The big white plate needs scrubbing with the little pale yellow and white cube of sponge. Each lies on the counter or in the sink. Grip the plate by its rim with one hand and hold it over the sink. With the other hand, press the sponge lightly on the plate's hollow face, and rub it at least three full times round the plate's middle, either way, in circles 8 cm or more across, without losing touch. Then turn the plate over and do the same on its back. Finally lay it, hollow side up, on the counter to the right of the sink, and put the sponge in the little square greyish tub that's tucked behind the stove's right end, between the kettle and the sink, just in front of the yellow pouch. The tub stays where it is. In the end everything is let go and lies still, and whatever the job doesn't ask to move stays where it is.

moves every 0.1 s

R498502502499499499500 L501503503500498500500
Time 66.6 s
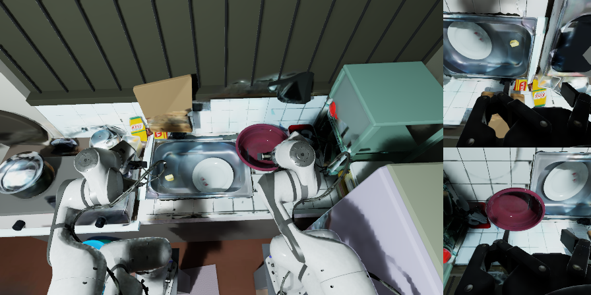C557 R552712379499586551400501497089e576672229 L404720371501590543400503497089e422670225

R497504503499498498500 L502505506499496499500
R492509507498494494493 L505512514498490498500
R488512511497491491493 L507518521498485497500
R482519517495487487492 L510528531497478495500
R477524522494484484500 L511536537496473494500
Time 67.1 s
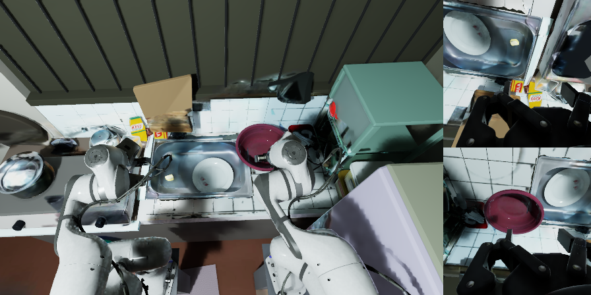C557 R548717380502588548401509489080e576668233 L407725377498591541402506483089e423665231

R471530526492481482494 L512543541494469493494
R466534529491479480500 L512548544494467492494
R462538529490478480492 L511551544493465492495
R459540528490477480500 L511552544494465491500
R458542525490477481493 L511553543494465491500
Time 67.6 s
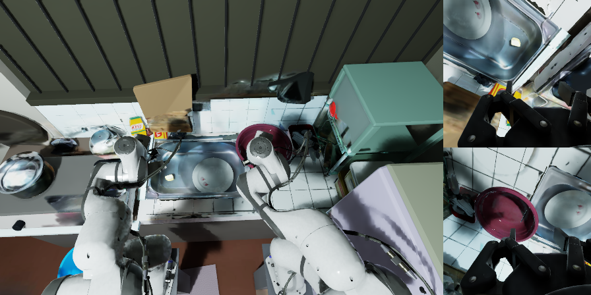C557 R536732386513590541412529464070e572655249 L410744389491594532417511445082e429651255

R457543523491477482500 L511554542494465491500
R458544519492477484493 L510556539494464490500
R458545517492477484500 L510557537494464491500
R460545513493477485493 L509559535495465491495
R460545512494478486500 L508560533495465492495
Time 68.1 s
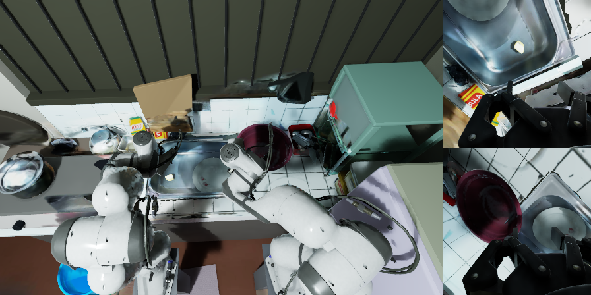C557 R521750388521590537433541438061e565647270 L413766399489597520451512414079e428645284

R460545510496478487491 L507561531495465492495
R460545508497479488495 L507562529495465491500
R459545504499480489490 L507563528496465491500
R457545501501480490494 L507564526496465491500
R456545499503480493489 L506566524496465491500
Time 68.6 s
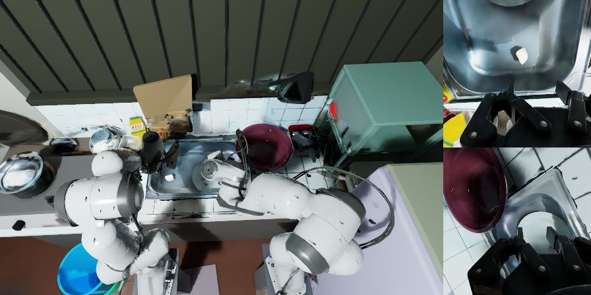C557 R507767387526587543462550422047e559646288 L415788405492599509493508401076e417649310

R454544497505479495493 L505566522496465491500
R456540496506480497495 L504566520496468493500
R458537495507481499500 L504565518496471494500
R462530497507484501500 L505562517497477496500
R467524498507487502500 L504558515498482497500
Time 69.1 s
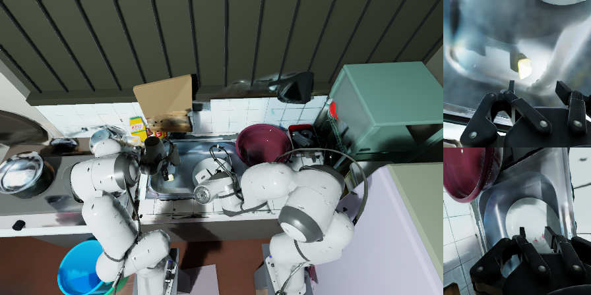C557 R494782382517581556485558420041e556647305 L416812407500600501531501405076e407660331

R474516500506491502500 L502550514500488498500
R480509502505494502500 L501544512500493499500
R486502504504497501500 L500533511501496501500
R491497505504499500500 L500525511
R495495506503500500500 L500516510
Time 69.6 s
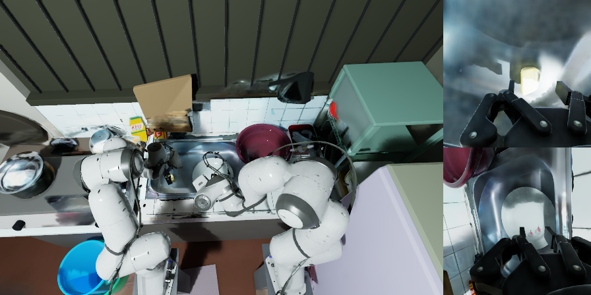C557 R488787381511580559490560421041e555649313 L416827408502600499538499408076e405670342

R496494506503500500500 L500509510
R497494506503500500500 L499504509
R497495505503500500500 L498500508
R497495505 L498499507
R498495505 L499499507
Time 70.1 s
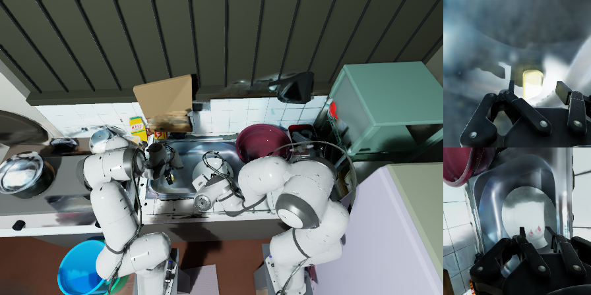C557 R488786381511580559490560421041e555649313 L416829409501600499539499408076e406672344

R498495505 L499499506
R498495505 L499499506
R498495505 L499499506
R498495505 L499499506
R498495504 L499499506
R498497503 L500499505
R499498501 L500499504
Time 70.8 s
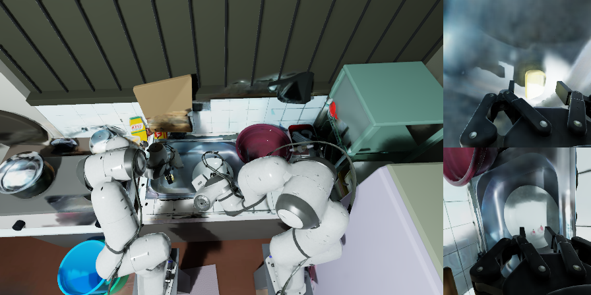C557 R488785382511579561490562422041e555649313 L416829410500600500539500408076e406672344

hold
hold
hold
hold
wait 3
L500500499500500499460
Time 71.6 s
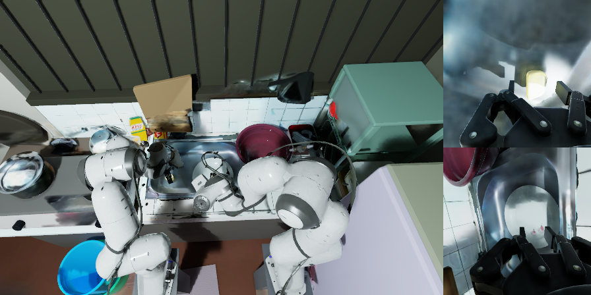C557 R488785382511578561490562422041e555649313 L416829411500600501539501408074e407672345

L500500499500500499460
L500500499500500499460
L500500500500500499460
L500500500500500499460
L500500500500500499460
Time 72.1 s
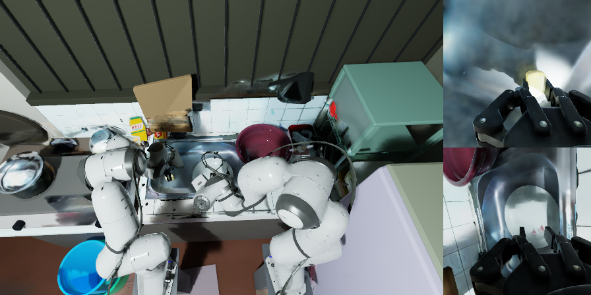C557 R488785382511578561490562422041e555649313 L416829411500600501539501408031e407672345

L501500500500500499468
L501500500500500499472
L501500500500500499472
L501500500500500500472
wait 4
L503494500
L505488500
L514476500
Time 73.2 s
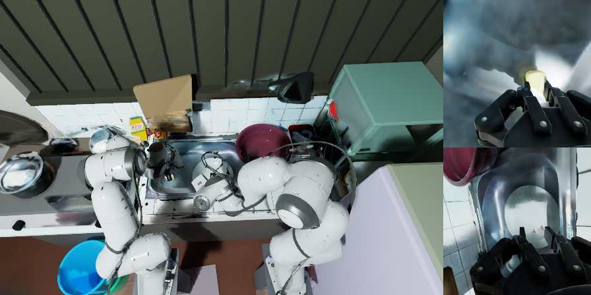C557 R488785382511578561490562422041e555649313 L417829411500600501539501408029e407672344

L521465499
L536458498499500500490
L546456495498501501490
L556463491498506501490
L562472489498511502490
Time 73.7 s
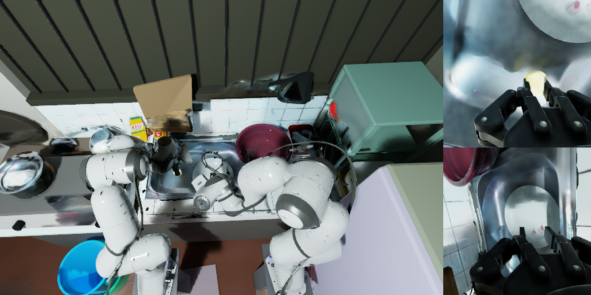C557 R488785382511578561490562422041e555649313 L432818415502600503534502406029e412667341

L563482488498517502490
L561489489498521502490
L559493493498524502490
L556495497498527502490
L555499500498527502490
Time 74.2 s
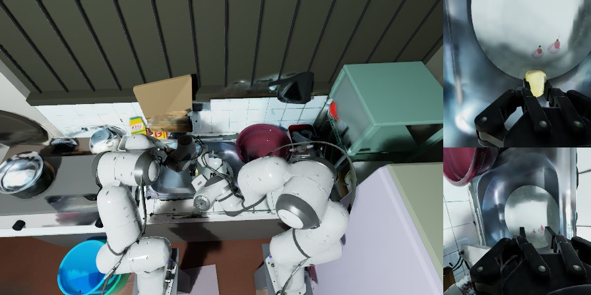C557 R488785382511578561490562422041e555649313 L458815413502600502508502400029e422667341

L556505502498526502490
R499500501500499500500 L554515502498520502490
R499501501501498500500 L552523503498515502490
R497502502502495499500 L544530503498509502490
R496503502502492499500 L535535504499505502490
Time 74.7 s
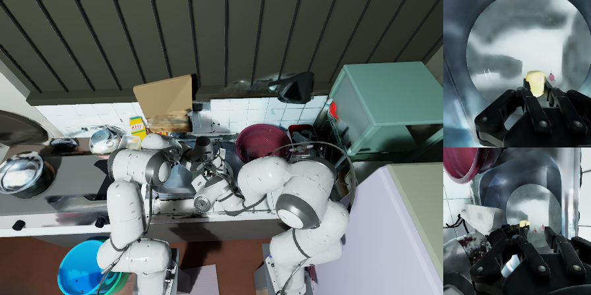C557 R487785383509577563493564423041e555649313 L479820413503600501487501401029e429672346

R495506502503489498500 L520535504499502502490
R494508502503486498500 L509533505
R494511502504483498500 L501528507
R495513501504482497500 L497523507
R495514501503481497500 L491515509
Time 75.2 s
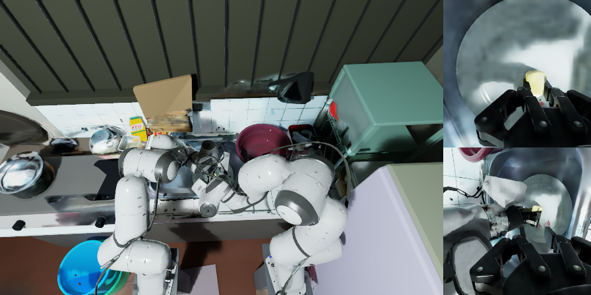C557 R483785385498571571510571430041e555650315 L483829413502600500486500401028e433680351

R494514500503481497500 L484513511
R494514500502481497500 L475513515
R494514499502481497500 L467513517
R494515499502480497500 L460513518
R494515498502480497500 L457513517
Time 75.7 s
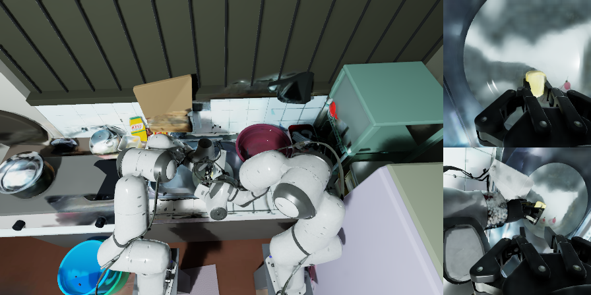C557 R479787387482564574530576442041e555652320 L477829418502600502487502401028e431680351

R495515498502481497500 L456514516
R497515498502482497500 L457514514
R499514498501485497500 L459514512498502501490
R500513498500487497500 L459514511498502501490
R502512498499491497500 L465514508498502501490
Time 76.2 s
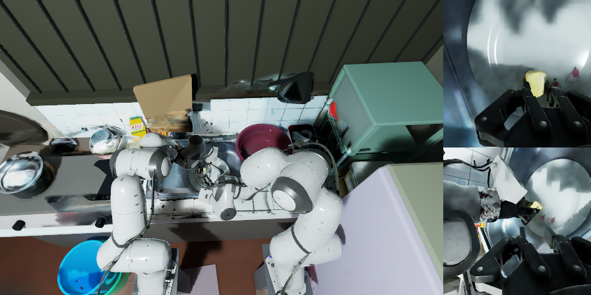C557 R476790388468560573543578455041e555654324 L465829424502600502487503401028e426680352

R503510498498494498500 L470514505498502501490
R505509498498497498500 L478514502498502501490
R506508499497498499500 L484514499497502501490
R506507499497499499500 L487514498497501501490
R507507499497500499500 L488514497497501501490
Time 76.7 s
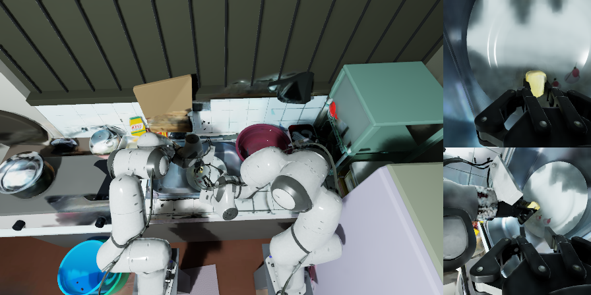C557 R475790388465559573546578458041e555654325 L462829425502600503487503401028e424681352

R507508499496500499500 L488514497497501501490
R507508499496500499500 L488514497497501501490
R507508499496500499500 L488514497497501501490
R507508499496501499500 L488514497497501501490
R507508499496501499500 L488514497497501501490
R507507499497500499500 L488514497497501501490
R506506498497500499500 L488514497497501501490
R505505498497500499500 L488514497497501501490
R505505498497500499500 L488514497497501501490
R505505498497500499500 L488514497497501501490
R505505498497500499500 L488514497497501501490
R505505498497500499500 L488514497497501501490
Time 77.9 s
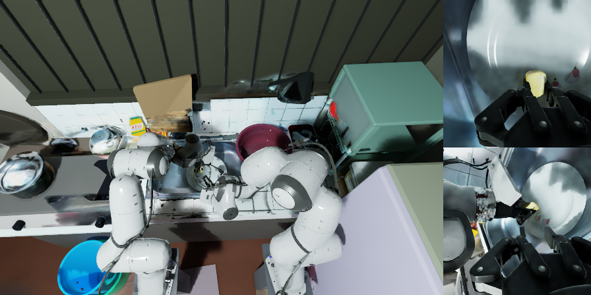C557 R476791388465560572546578457041e555654325 L462829425502600503487503401028e424681352

R505505498497500499500 L488514497497501501490
R505504499 L488514497497501501490
R503503500 L488514497497501501490
R502502500 L488514497497501501490
L488514497497501501490
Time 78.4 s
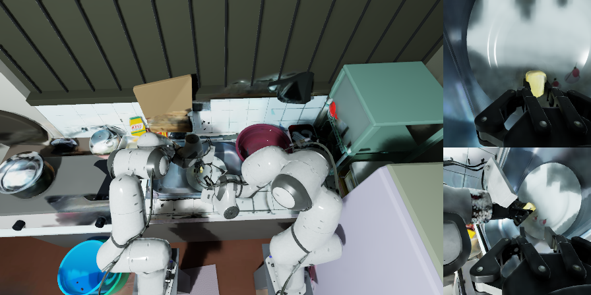C557 R477792387466562571546577455041e556654325 L462829425502600503486503401028e424681352

L488514497497501501490
L488514497497501501490
L484514499497501501490
L480514500497501501490
L471513504497501501490
L463514507497501501490
L458514509497501501490
L456514510497501501490
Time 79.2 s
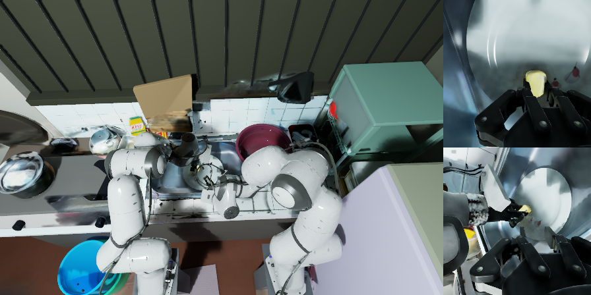C557 R477792387466562571546576455041e556654326 L455829428502600503486504401028e421681353

L461512507497501501490
R499500501 L467511504497501501490
R499502502 L476501500501504502490
R499503504499499500500 L483491498504506502490
R500506506 L482478500509510502490
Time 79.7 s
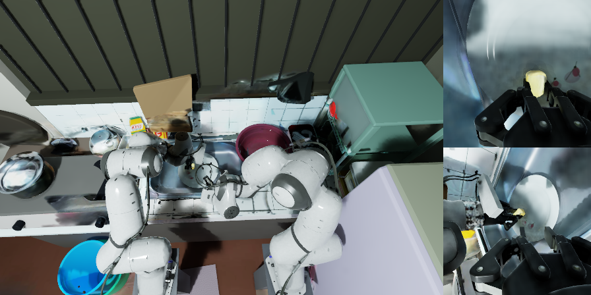C557 R477792388466562570547576456041e556655326 L448829432502600506484506402028e418681353

R500509509498498499500 L478466501514512503490
R501512511497497499500 L472466502513511503490
R500515513496497499500 L469471501510509504490
R500516514496497499500 L474486498506507503490
R500517514496497499500 L481500496503505502490
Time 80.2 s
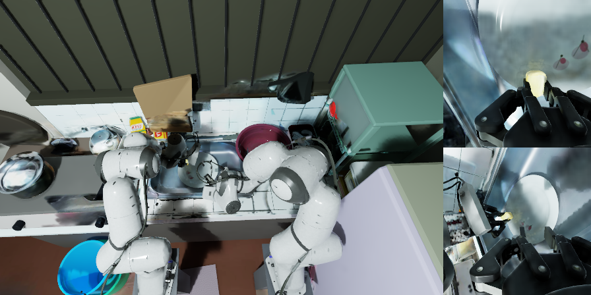C557 R478796392464564567550574455041e557657331 L439822436501598520475519405028e417676350

R499518513496496499500 L489509494501503502490
R498518513495496499500 L495514494
R498517513495496499500 L498517495
R498516513496496499500 L499518497
R497514511497497500500 L498518499
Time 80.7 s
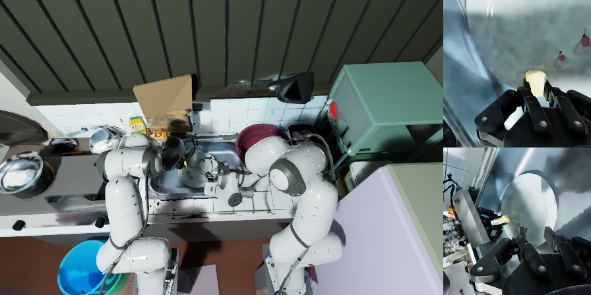C557 R478802396462568563553571455041e558662339 L438826434501598521473520406028e418678351

R497513509497497500500 L497521499
R497510506497498500500 L497522499
R497507504e508510513 L497523498
R497504503e507507509 L498521498
R497502501 L498520497
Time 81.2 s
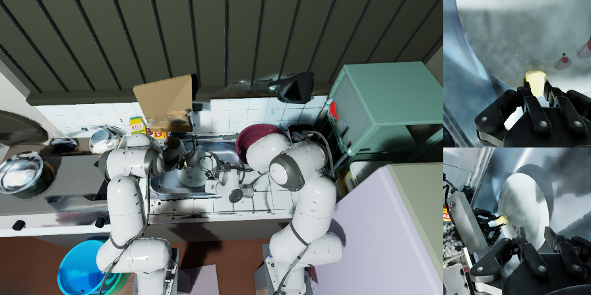C557 R479805399461570560555570454041e560665343 L437827435500598521472521406028e419679352

R496500499 L498518497
R495499497 L498517496
R494498497 L498517496
R495497497 L498517496
R495498498 L498517496
R496498498 L498517496
R496498498 L498517496
R496498498 L498517496
R496498498 L498517496
R496498498 L498517496
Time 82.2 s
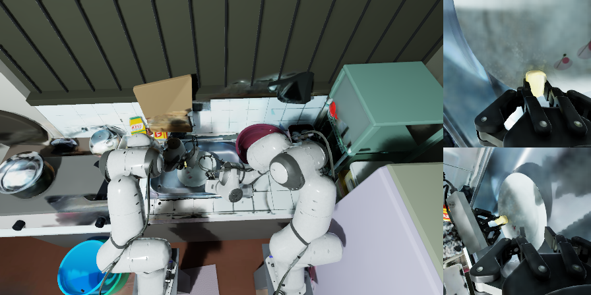C557 R478805399461570560555570454041e560666344 L437828435500598522472521406028e419679352

R496498498 L498517496
R498499498 L498517496
L498517496
L498517496
L498517496
R501505500499500499500 L498517496
R501509501498499499500 L498517496
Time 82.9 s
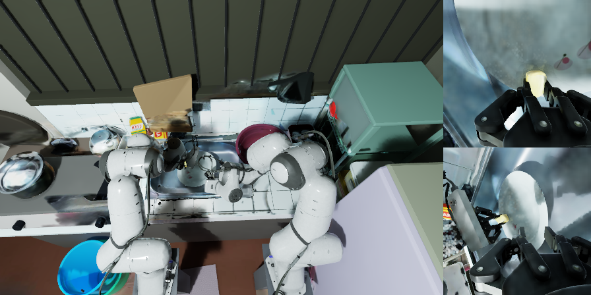C557 R477805399461570560555570454041e561666344 L437828435500598522472521406028e419679352

R502520504496498497500 L498517496
R503530508494498496500 L498517496
R502537512493497496500 L498517496
R500541515494498496500e503537533 L498517496
R494539517497498498500e504539534 L498517496
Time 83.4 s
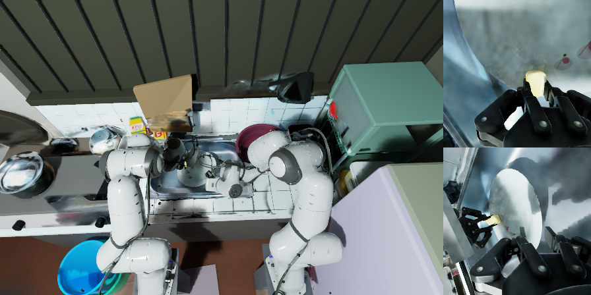C557 R478813401461574554559565453041e562673351 L437828435500598522472521406028e419679352

R489537517499498501500 L498517496
R487532518502499503500 L498517496
R487527519505499505500 L498517496
R488520515505500504500 L498517496
R489514511505500504500e512527517 L498517496
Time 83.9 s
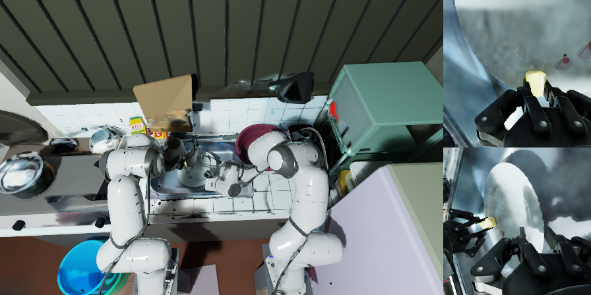C557 R475823407458573555559568455041e564684359 L437828435500598522472521406028e419680352

R492507507503501504500e511518511 L498517496
R495503504503501503500 L498517496
R498502503 L498517496
R499501502 L498517496
R498501501 L497517496
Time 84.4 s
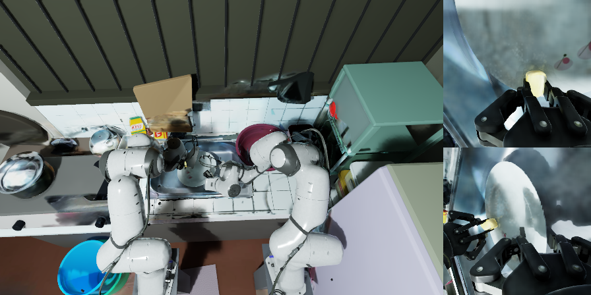C557 R474824408457571556556570455041e567688362 L437828435501598522472521406028e419680352

R497501500 L497517496
R498501500 L497517496
R498501500 L497517496
L497517496
L497517496
L497517496
R498497501502500500490 L497517496
R496493502501500500490 L497517496
R494486503501500499483 L497517496
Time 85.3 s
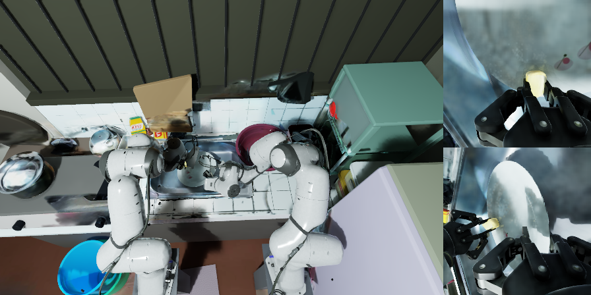C557 R473823409456570556556570456029e567688362 L438828435501598522472521406028e419680352

R493481506501500499490 L497517496
R494478507501500499487e504490495 L497516495
R493475508501500499494e505489494 L498516495
R496479506500500500482 L498516495
R499486504499500500486 L498516494
